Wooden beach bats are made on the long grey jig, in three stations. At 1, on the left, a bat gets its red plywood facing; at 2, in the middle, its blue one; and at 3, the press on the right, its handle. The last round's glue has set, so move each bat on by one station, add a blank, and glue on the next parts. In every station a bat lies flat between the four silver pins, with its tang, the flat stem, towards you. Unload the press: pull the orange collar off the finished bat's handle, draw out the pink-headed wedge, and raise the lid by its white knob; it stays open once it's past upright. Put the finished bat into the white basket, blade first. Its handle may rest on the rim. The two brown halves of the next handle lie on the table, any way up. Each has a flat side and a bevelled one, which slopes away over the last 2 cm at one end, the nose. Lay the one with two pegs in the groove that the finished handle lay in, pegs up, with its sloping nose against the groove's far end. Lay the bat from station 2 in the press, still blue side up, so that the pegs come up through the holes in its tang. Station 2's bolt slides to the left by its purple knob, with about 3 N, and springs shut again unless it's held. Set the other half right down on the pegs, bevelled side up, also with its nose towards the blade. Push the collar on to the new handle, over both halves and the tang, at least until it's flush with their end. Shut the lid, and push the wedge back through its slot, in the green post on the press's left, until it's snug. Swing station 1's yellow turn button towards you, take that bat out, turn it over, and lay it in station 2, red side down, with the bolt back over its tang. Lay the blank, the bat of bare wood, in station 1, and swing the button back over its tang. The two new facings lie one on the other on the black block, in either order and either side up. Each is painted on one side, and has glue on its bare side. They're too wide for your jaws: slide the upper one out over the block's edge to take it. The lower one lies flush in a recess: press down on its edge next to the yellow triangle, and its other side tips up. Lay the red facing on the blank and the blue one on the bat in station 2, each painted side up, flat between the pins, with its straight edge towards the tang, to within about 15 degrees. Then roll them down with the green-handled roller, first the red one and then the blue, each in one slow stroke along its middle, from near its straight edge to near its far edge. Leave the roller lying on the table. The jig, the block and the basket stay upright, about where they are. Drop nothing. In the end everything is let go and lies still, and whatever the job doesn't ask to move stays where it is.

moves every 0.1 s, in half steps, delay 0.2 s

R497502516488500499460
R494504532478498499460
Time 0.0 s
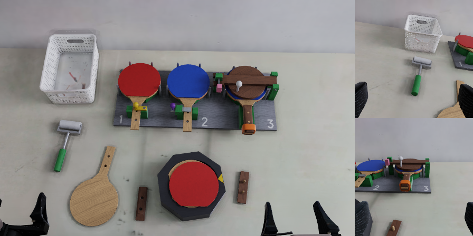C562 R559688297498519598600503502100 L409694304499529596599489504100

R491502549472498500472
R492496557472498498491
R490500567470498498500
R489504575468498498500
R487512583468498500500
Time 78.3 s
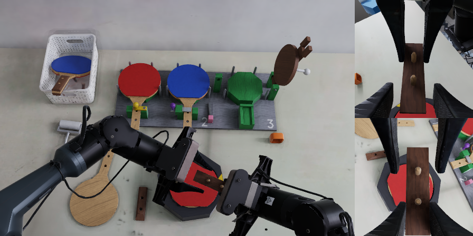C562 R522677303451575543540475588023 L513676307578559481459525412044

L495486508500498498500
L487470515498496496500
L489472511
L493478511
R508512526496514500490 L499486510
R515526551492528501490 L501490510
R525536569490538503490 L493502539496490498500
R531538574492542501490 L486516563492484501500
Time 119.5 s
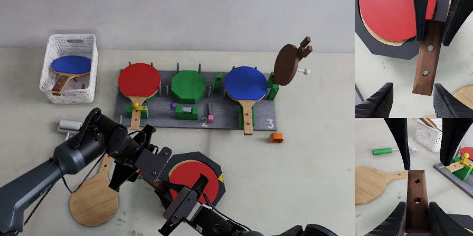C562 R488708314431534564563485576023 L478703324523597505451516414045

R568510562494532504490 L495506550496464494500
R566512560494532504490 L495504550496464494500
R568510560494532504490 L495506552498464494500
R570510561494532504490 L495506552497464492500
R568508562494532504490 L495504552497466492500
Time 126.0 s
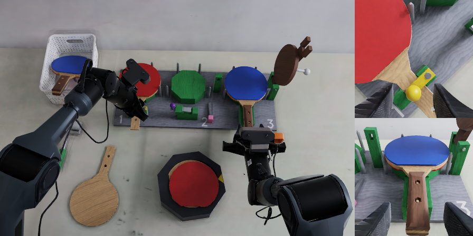C562 R549718359502538592600500497055 L469718376525594525568502426045

R547504481462500497500
R553512486456500497500
R552512493456500497500
R554518494456500497500
R552524495456498497500
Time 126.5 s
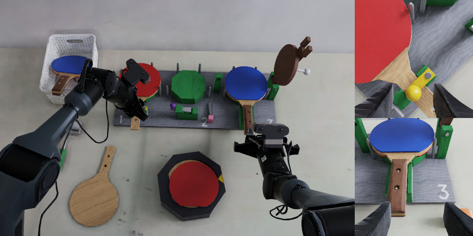C562 R556717354503558582600502495055 L469718376525594525568502426045

R538518495470498496500
R532520494472498496500
R528524494474498498500
R530526494472500500500
R524522494478500499500
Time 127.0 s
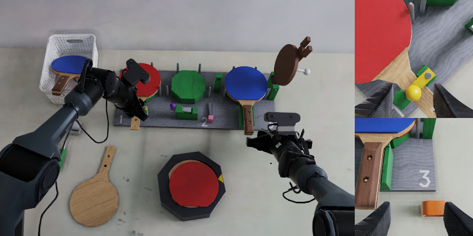C562 R564720354503575566600499496055 L469718376525594525568502426045

R520520493480500499500
R516520493480500499500
R516520493480500501500
R516520493480500501500
R515520491480500501500
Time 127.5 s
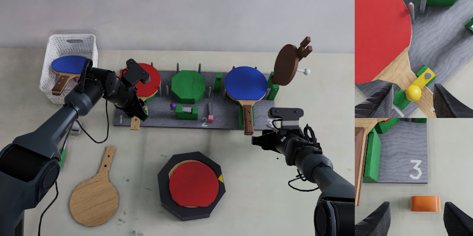C562 R568723354503583555600499496055 L469718376525594525568502426045

R512516493484500501500
R510512493490500501500
R508506493
R506504494
R504504496
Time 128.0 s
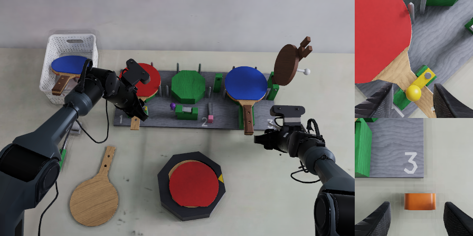C562 R569726354502588548600500496055 L469718376525594525568502426045

R504504496
R504504496
hold
hold
hold
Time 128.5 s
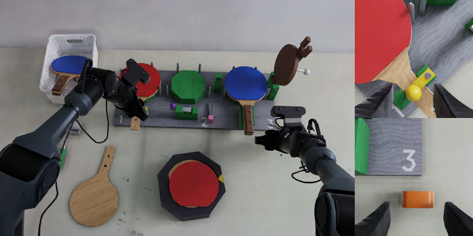C562 R570726353502588547600499496055 L469718376525594525568502426045

hold
R501510508
R499516514
R499520516
R499512514
R499508514
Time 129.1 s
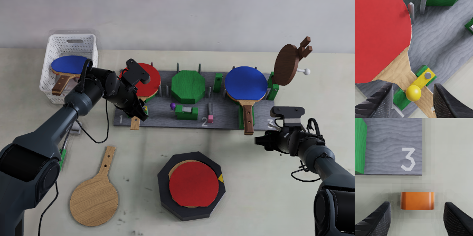C562 R570728353502589545600499497055 L469718376525594525568502426045

R499506516
R499508518
R499510518
R499510516
R499506514
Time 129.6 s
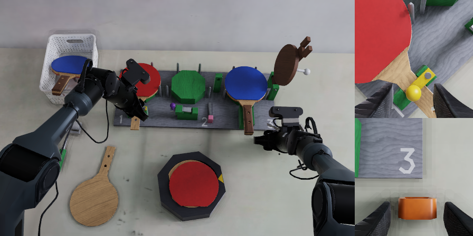C562 R570732355502589545600499496055 L469718376525594525568502426045

R499500510
R499496508
R499494508
R499494508
R499494508
R498496506
R496496504
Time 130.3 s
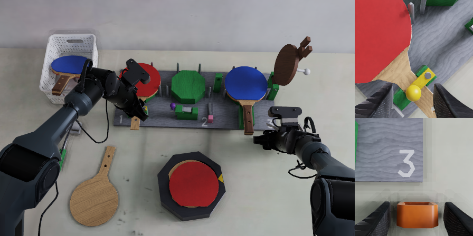C562 R570733356502589545600499496055 L469718376525594525568502426045

R496498502
hold
hold
R500500500502500500460
R500500500502500500460
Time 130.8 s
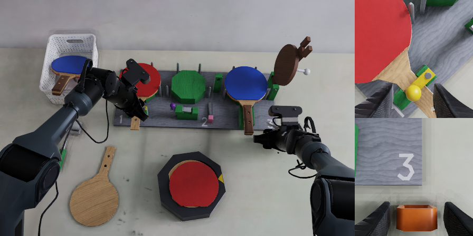C562 R571733357502589546600499496055 L469718376525594525568502426045

R500500498500500500460
R500502496500500500465
R500502496498500500465
R500502496498500498465
R483482485498500500490
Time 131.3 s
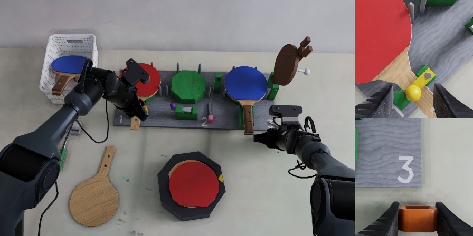C562 R571732357503588547600499496035 L469718376525594525568502426045

R466464472496498502490
R445458462494498502490
R435464458494498502490
R437474460
R440484468496500502490
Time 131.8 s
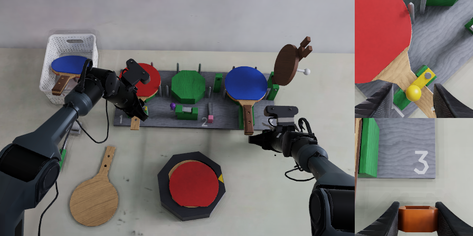C562 R564728354501589546600500497035 L469718376525594525568502426045

R445490480
R451492485498500502490
R459494489
R470494498
R478496505
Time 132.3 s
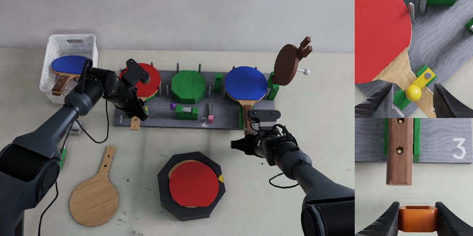C562 R552725349499589545600502498035 L469718376525594525568502426045

R485496509
R489496513
R497500514
R503502518500500498490
R507500520
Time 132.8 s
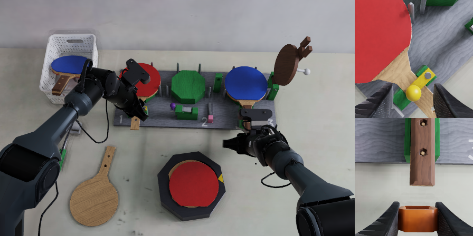C562 R547724350499589545600502498035 L469718376525594525568502426045

R505500518
R507500512
R507500508
R506502504
R506502504
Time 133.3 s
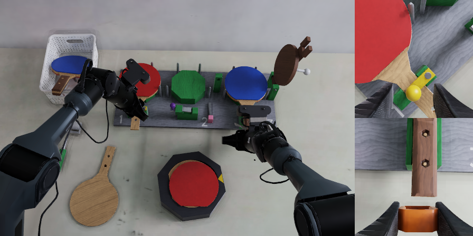C562 R547724352499589545600502498036 L469718376525594525568502426045

R506502504
R506502504
R506500502
hold
hold
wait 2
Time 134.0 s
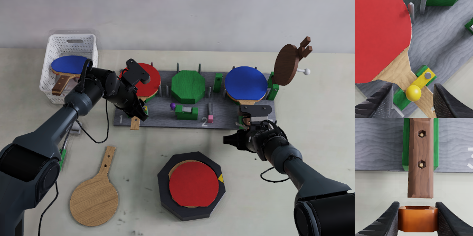C562 R548725352500589545600501498036 L469718376525594525568502426045

hold
R500500506504502500490
R503498512508502497490
R503498512508502497490
R501498508
R496500504
R494502502
R494502500
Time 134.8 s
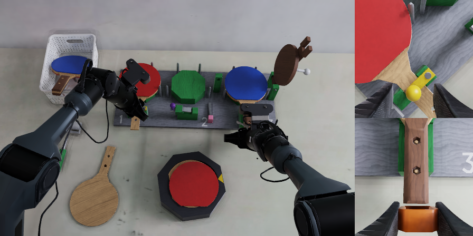C562 R549724354502588547600500497036 L469718376525594525568502426045

R494502500
R496502500
hold
R500502496
hold
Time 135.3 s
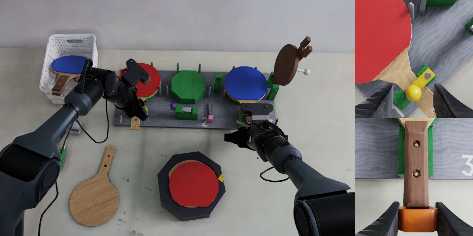C562 R549724355502588548600500497036 L469718376525594525568502426045

hold
hold
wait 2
R498500502508500499490
R496500502516500499490
R496498504518500501490
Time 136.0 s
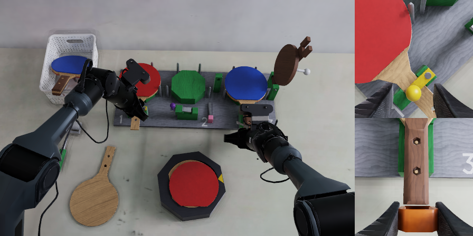C562 R549725354502588548600500497036 L469718376525594525568502426045

R494494504518500501490
R496490506514500501490
R498488506508502501490
R498488506
R500488504
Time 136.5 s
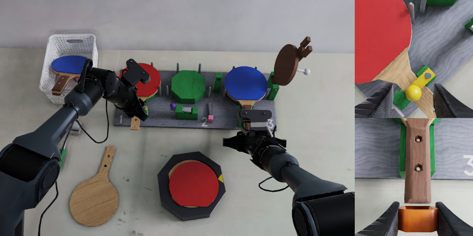C562 R549726354503583556600499497036 L469718376525594525568502426045

R500488504
R500490504
R500494502
hold
hold
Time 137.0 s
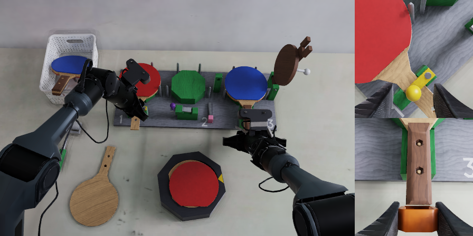C562 R548725354502582557600500497036 L469718376525594525568502426045

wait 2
R503498508
R503498512
R505498516502500500490
R505502516
R503504520
R504502524
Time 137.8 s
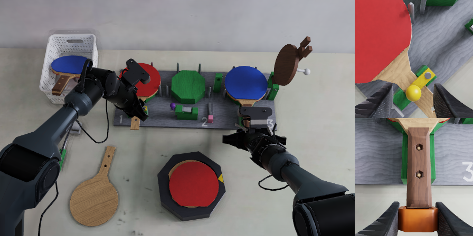C562 R548724356502582557600500496036 L469718376525594525568502426045

R503504522
R503508518
R505508518
R503506522
R503504518
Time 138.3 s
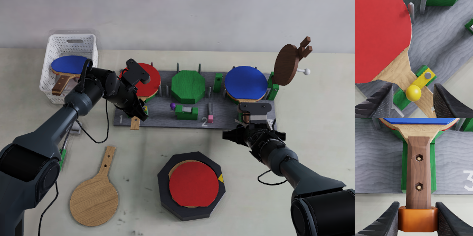C562 R548724359502582557600499497036 L469718376525594525568502426045

R503500516
R503498514
R503498514
R503500514
R503500514
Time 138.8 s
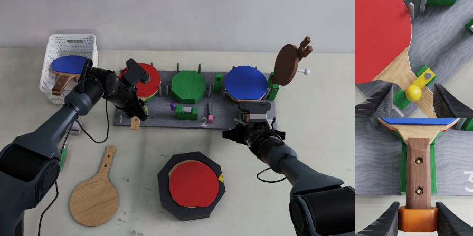C562 R548725360503583556600499496036 L469718376525594525568502426045

R501498512
R501498512
R501498510
R501498510
R503498510
R501498510
R501498510
R501498510
R501498510
R501498510
R500498502
R499498492
R499498484
R498500476
R498500470
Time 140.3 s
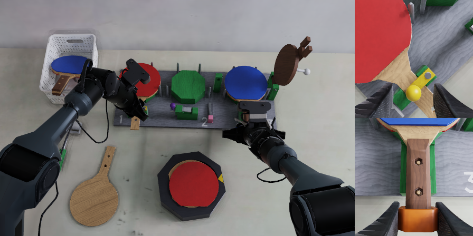C562 R548725360503582557600499496036 L469718376525594525568502426045

R498500468
R496500466496500500490
R497506460494500500490
R499510456492500499490
R501510450492500499490
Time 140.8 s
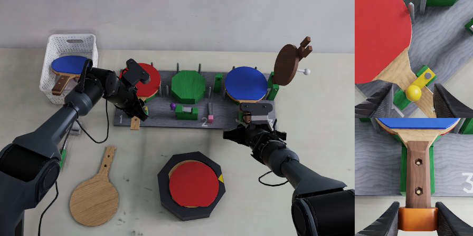C562 R549723359502581559600500497035 L469718376525594525568502426045

R501510454492502499490
R501512458492502499490
R501512462492502499490
R503512462492504499490
R503512462492502499490
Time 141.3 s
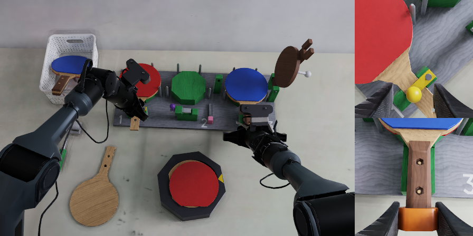C562 R548723358500580559600501498035 L469718376525594525568502426045

R503512462492502499490
R503512462492502497490
R503512462492504499490
R503512462492504499490
R503512462492504499490
R503512462492504499490
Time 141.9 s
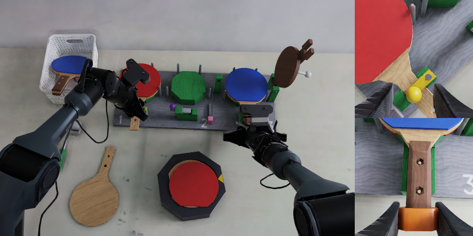C562 R548723358500580559600501499035 L469718376525594525568502426045

R503512462492504499490
R503514462492504499490
R504514470492506499490
R504514476492506497490
R504512476492506497490
R503512482492506499490
R501512488492506499490
R501512488492506497490
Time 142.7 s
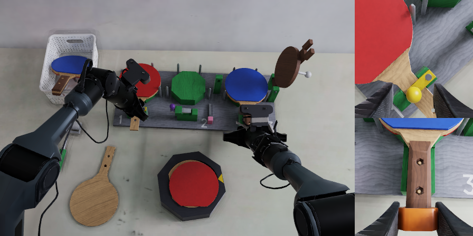C562 R548723358500580559600501498035 L469718376525594525568502426045

R502512494492504497490
R500512498494502496490
R498512498494502498490
R500510494
R499510490
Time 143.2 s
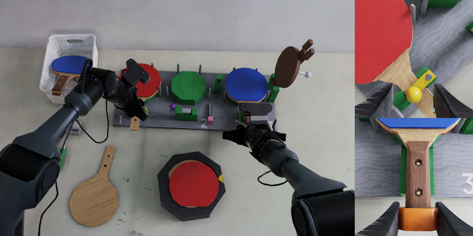C562 R548723359503582558600500495035 L469718376525594525568502426045

R497510488
R499510490
R499510488
R499508490
R499508490
R499506492
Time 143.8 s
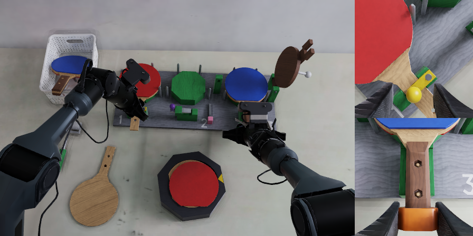C562 R548724359503582557600500495035 L469718376525594525568502426045

R500504494
R500504494
R500504496
R500502496
hold
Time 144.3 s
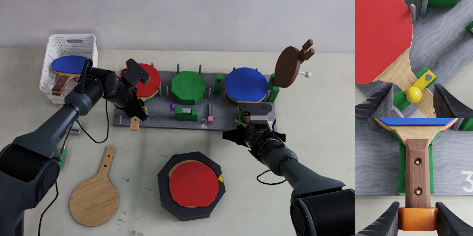C562 R549724358504583556600500494036 L469718376525594525568502426045

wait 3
R502498504
R501498508
R501498512
R501496516502498500490
R499496520
R499496520
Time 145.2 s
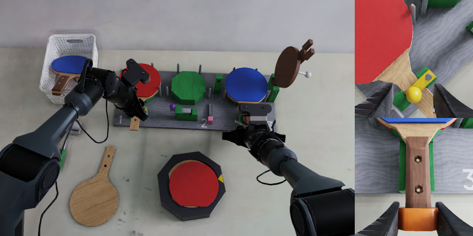C562 R548725358503583555600500494036 L469718376525594525568502426045

R501496518
R503496512
R505496510
R505496510
R503496510
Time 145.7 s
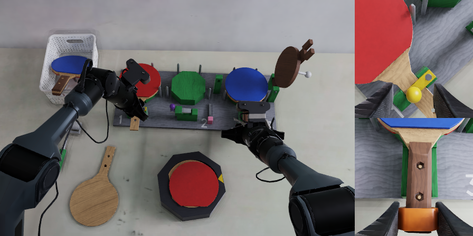C562 R548725359503583555600500496036 L469718376525594525568502426045

R503498508
R502498504
hold
hold
hold
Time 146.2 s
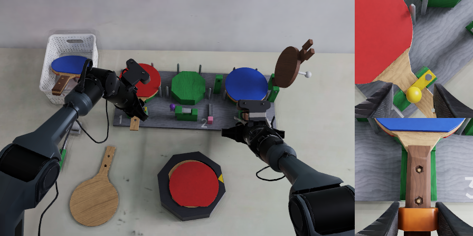C562 R548724360503583556600500495036 L469718376525594525568502426045

R500498502502500500523
R500498502502500500523
R500498502502500500519
R498500500
hold
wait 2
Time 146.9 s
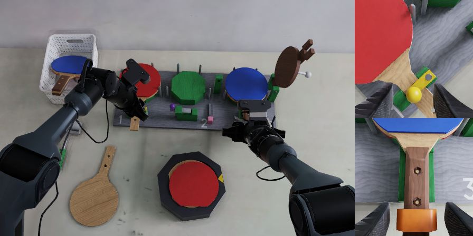C562 R549724361503583556600499495056 L469718376525594525568502426045

R499478482
R500454468500502504500
R506440470501510512500
R511440479503516518500
R522448497504524526500
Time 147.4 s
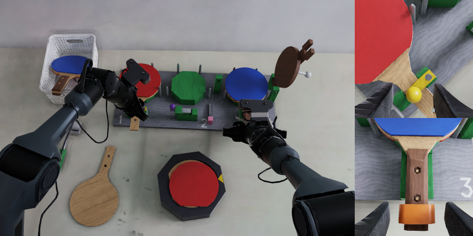C562 R548720359502582558600501495056 L469718376525594525568502426045

R531454510504528530500
R540458523504532534500
R544456533506532536500
R553454537508532536500
R556454534508530536500
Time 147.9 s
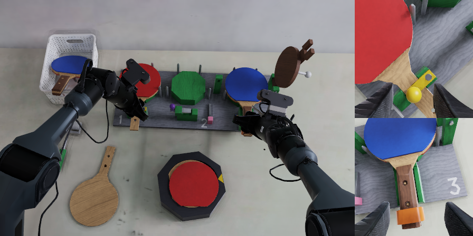C562 R553711360498580560595520477056 L469718376525594525568502426045

R560454528508528536500
R560454522509528538500
R557454516509526538500
R555450514511524539500
R549448515515522539500
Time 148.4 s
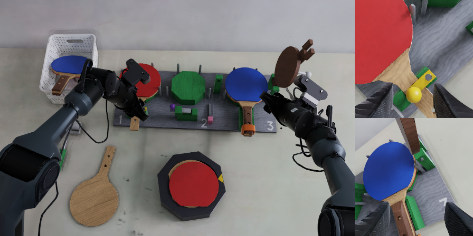C562 R566702367494575566580544458056 L469718376525594525568502426045

R543446515517522539500
R538450524519520539500
R536454532519520539500
R537464546521520539500
R536478552518518537500
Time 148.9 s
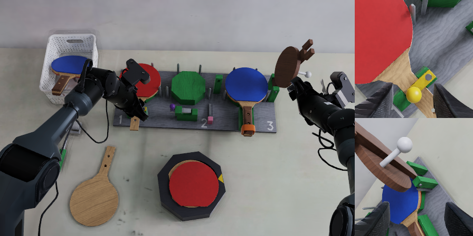C562 R577694371488566574556566450056 L469718376525594525568502426045

R523488539514510527500
R512496537511506519500
R507498538509504515500
R505500540509504513500
R504498528507502510500
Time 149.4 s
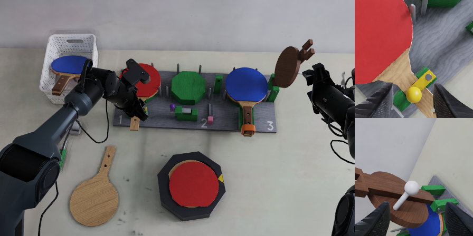C562 R584691379487556582536580452056 L469718376525594525568502426045

R500500524506500506500
R495500520506498502500
R493502520
R493502520
R491502523
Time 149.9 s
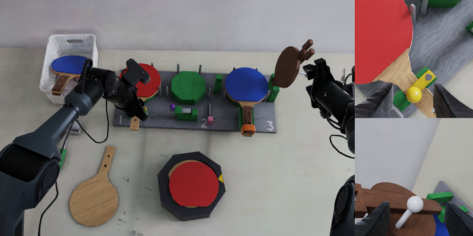C562 R585693384486553584531583453056 L469718376525594525568502426045

R491502523
R489500519504498502500
R493498513
R493494509
R494494506
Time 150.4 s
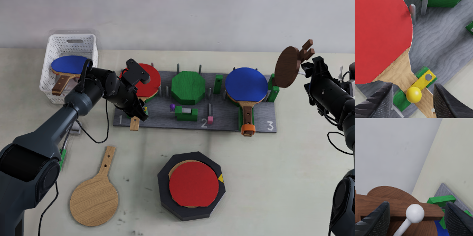C562 R585694387486552584530583453056 L469718376525594525568502426045

R494494506
R494494506
R494494504
R494496502
R496498502
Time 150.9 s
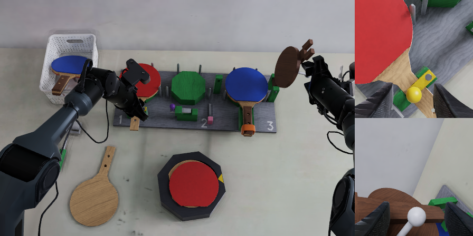C562 R585694387486551585530584454056 L469718376525594525568502426045

hold
hold
hold
hold
R500502498500500500460
